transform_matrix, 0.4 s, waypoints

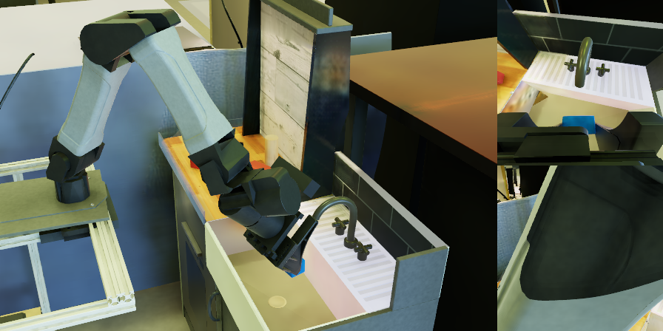R 324 -249 102, 69 17 -70, 21 -98 -3, 58. Camera -40 -1031 761, 31 82 -48, 93 -36 0
matrix: 0.691 0.210 0.692 0.324 0.128 -0.977 0.169 -0.249 0.712 -0.028 -0.702 0.102; gripper: 0.058

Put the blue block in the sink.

matrix: 0.695 0.188 0.694 0.341 0.122 -0.982 0.144 -0.306 0.708 -0.016 -0.706 0.066; gripper: 0.017
